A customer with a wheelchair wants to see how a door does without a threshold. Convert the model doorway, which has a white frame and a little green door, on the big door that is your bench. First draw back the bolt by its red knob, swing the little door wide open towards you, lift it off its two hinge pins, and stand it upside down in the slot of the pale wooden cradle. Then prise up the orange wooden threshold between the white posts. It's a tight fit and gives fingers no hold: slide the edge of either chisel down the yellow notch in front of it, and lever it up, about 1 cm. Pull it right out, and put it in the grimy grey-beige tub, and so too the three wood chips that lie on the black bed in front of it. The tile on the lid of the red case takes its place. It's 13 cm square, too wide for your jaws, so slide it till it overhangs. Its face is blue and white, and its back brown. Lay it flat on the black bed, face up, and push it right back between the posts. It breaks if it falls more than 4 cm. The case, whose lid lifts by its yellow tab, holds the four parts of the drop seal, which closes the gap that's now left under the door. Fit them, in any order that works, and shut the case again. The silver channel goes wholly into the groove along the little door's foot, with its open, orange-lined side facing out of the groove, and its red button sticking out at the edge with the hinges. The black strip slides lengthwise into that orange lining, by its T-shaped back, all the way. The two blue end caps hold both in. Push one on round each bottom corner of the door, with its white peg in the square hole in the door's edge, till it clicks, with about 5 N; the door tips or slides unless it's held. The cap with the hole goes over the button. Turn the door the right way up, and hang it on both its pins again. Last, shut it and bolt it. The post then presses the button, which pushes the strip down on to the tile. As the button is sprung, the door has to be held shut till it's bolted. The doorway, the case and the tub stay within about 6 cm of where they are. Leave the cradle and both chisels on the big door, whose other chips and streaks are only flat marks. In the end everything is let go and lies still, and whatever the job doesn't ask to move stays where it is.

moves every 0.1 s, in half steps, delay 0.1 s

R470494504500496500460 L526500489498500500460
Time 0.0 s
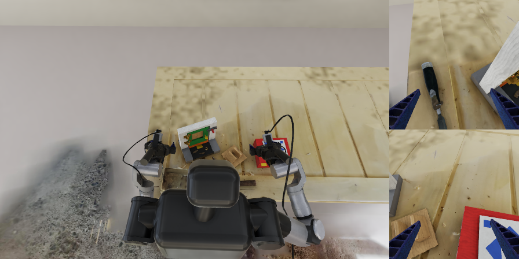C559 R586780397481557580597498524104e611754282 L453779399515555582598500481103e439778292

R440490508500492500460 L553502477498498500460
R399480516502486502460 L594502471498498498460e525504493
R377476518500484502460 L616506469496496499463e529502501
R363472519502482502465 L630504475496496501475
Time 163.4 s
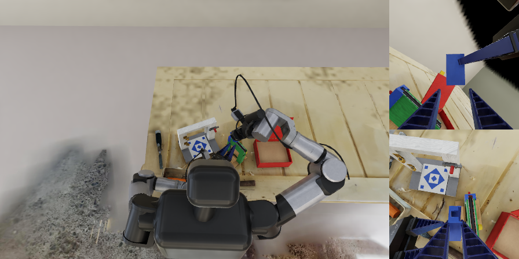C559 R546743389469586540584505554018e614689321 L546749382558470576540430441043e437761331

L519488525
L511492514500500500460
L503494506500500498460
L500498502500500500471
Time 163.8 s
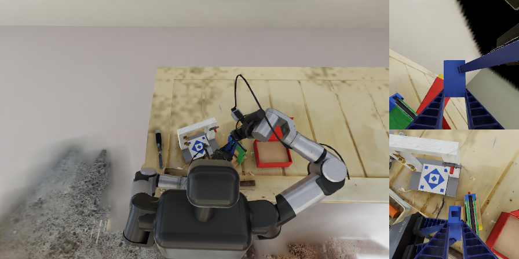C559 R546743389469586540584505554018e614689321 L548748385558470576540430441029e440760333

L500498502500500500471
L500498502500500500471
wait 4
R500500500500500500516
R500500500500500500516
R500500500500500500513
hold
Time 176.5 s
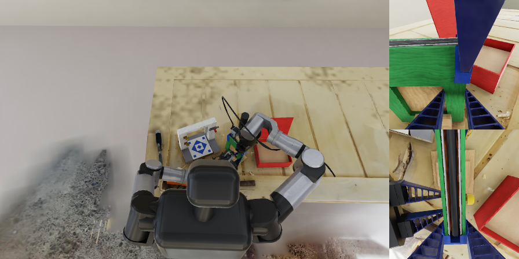C559 R565781381497600507580498560030e608704333 L562791383577522560561502421030e445753340

R521502469495500497490 L503498495
R523496471
R523490473
R520458480498498502490
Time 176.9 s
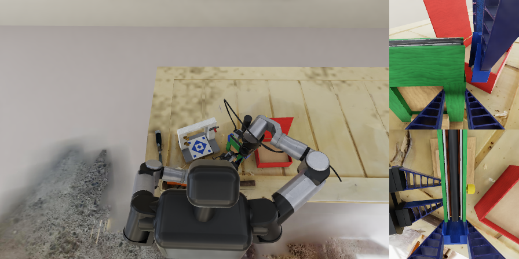C559 R569780375498600505580498560030e611702329 L562791382578522559560501420030e445753340

R520430486
R506424509
R490434522502498502490
R461452548
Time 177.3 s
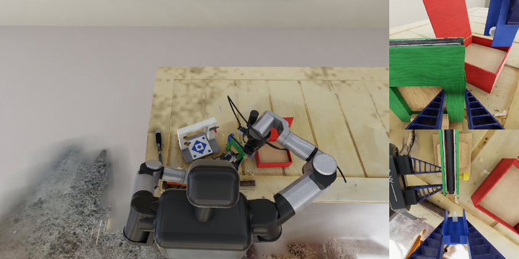C559 R571768374498600504580500561030e611698328 L562791382578522559560502420030e445753340

R440466571503500504490
R427482586505500503490
R426490590506502501490
R424496590507502503490
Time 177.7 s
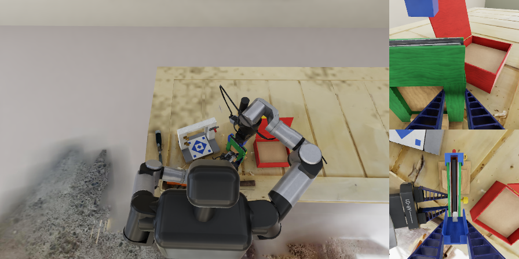C559 R556762391496600507579499561030e597698340 L562791382578522559560502420030e445753340

R426500592509502504490
R437514586507502503490
R446524578505502503490e411504534
R468542555
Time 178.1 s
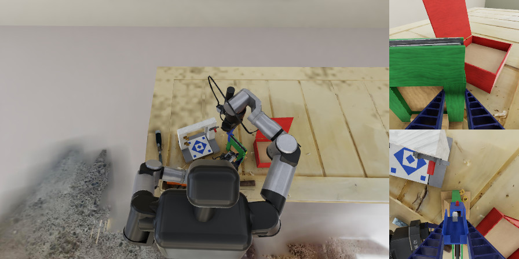C559 R543764407494599511579498561030e582700349 L562791382578522559560502420030e445753340

R487556535
R501558516496502499490
R505550503494502499490
R506526501
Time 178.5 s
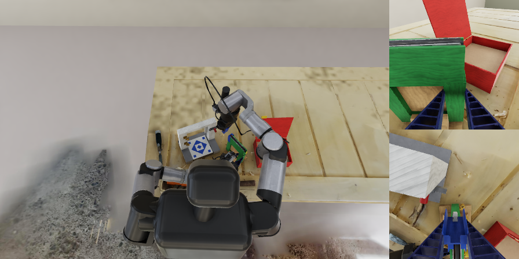C559 R540775413494599511580498560030e572703352 L562791382578522559560502420030e445753340

R504510499
hold
hold
R509502492512500510490
R515502483522500518490
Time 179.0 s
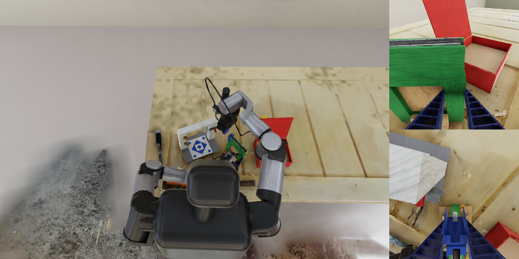C559 R541776413493599512580499560030e574705351 L562791382578522559560502420030e445753340

R519506474520498517490
R507506474517496515490
R508502480510498508490
R509502484
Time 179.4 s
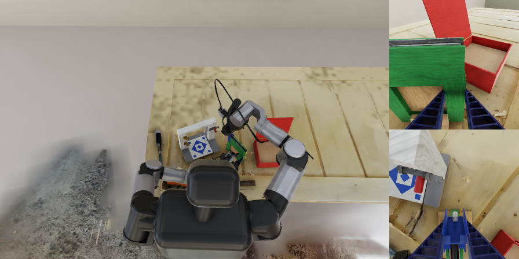C559 R544776409482595526580499560030e594705344 L562791382578522559560502420030e445753340

R504500491
R508502490
R505502493
R504502497
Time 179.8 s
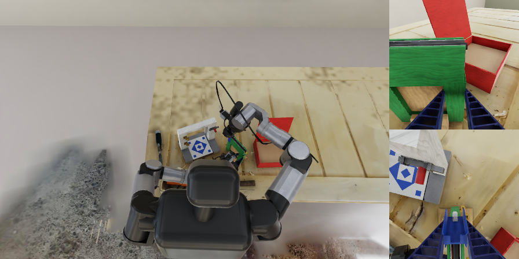C559 R545776407482595526580499560030e596705342 L562791382578522559560502420030e445753340

hold
hold
R494496509497502496490
R487488519493502495490
R489456514495500495490
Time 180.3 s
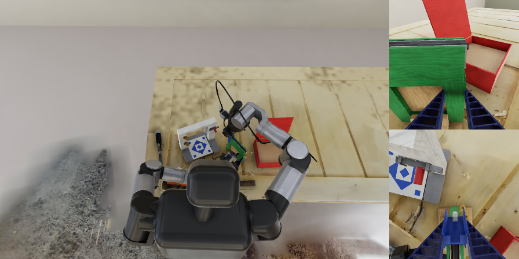C559 R543776409484596523580499560030e594704343 L562791382578522559560502420030e445753340

R501432506499502494490
R513436483497502494490
R527450460493502495490
R550472431491500494490
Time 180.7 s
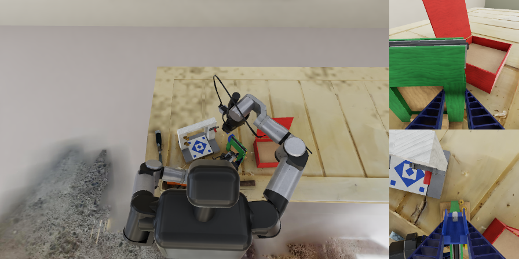C559 R547764405488597520581498559030e594699343 L562791382578522559560502420030e445753340

R562484410489498494490
R570500401488498492490
R572504400488498492490
R567512407488498492490
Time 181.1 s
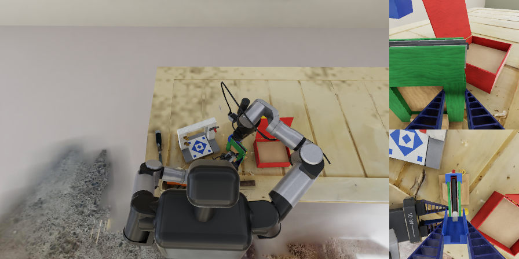C559 R560763386493599512580499559030e605696334 L562791382578522559560502420030e445753340

R565518416488500490490
R545538440490500492490
R531556461493500493490
R511568484493500495490
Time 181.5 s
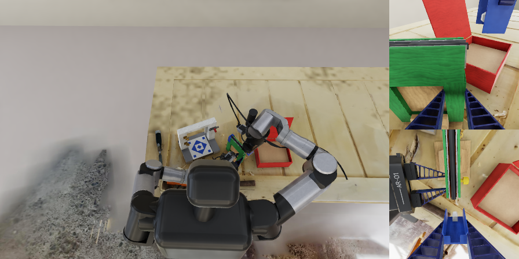C559 R570770374498600506580498560030e612696327 L562791382578522559560502420030e445753340

R500570498495500497490
R489556508
R490540512
R494520509
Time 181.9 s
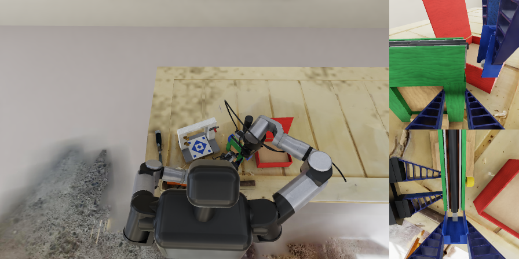C559 R569781375500600504580498560030e611700329 L562791382578522559560502420030e445753340

R500508500
hold
hold
R497500505
R494500509498502500490
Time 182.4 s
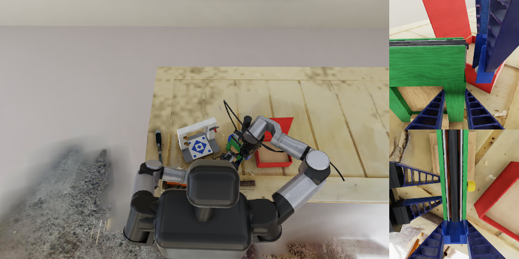C559 R569782375500600503580498560030e610701330 L562791382578522559560502420030e445753340

R491500514
R491498516
R489498514
R489498514
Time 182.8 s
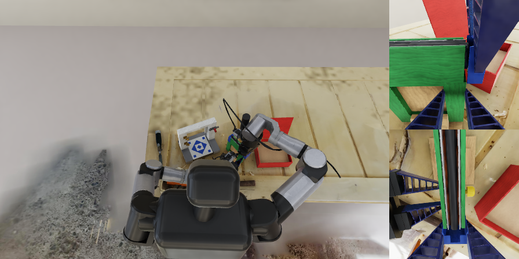C559 R567782378500600503581499559030e608702332 L562791382578522559560502420030e445753340

R489498516
R491498516
R491498514502500502490
R489498516 L503500495
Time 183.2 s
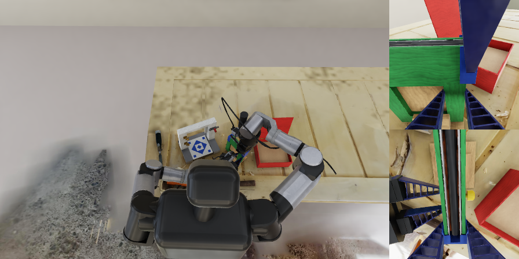C559 R566782380500600502581499559030e606703334 L562791383577522560561502421030e445753340

R487498519505500503490 L503500495
R485498519507498505490 L505500493
R487498517507498505490 L506500491
R489498514505500503490 L508500488
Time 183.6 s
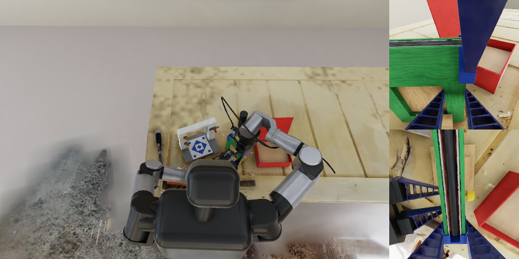C559 R565781381499600503581499559030e605703335 L561791384577522561562502421030e445753340

R490498512 L508500488
R490498512 L508500488
R490498512 L508500488
R490498512 L508500488
R490498512 L508500488
R490498512 L508500486
R490498510 L508500486
R490498510 L508500486
R490498510 L508500488
R490498512 L508500486
R490498512 L508500486
R496498503 L508500486
R505498493502498500490 L508500486
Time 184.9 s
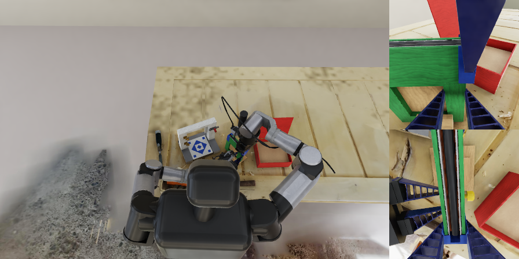C559 R564781382499600504581499559030e606702335 L561791383577521560561502421030e445753340

R511500484 L506500489
R513500483498500498490
R510500488
R507500495 L495502507
